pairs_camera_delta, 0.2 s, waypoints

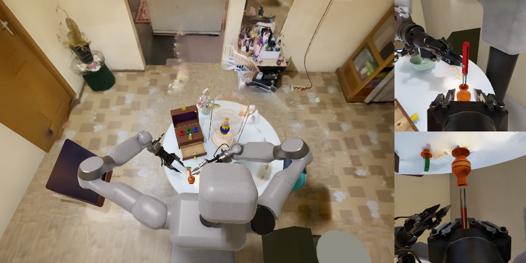R -31 247 1201, -90 44 0, 39 81 -44, 13. L -89 232 1242, 74 64 19, -54 74 -40, 39. Camera 1331, 0 -48 -88

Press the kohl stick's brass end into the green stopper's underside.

R: position x=+1 y=+0 z=+5 rotation rx=-0.7 ry=-0.7 rz=+0.4 grip=-1 | L: position x=+0 y=+0 z=+0 grip=+1
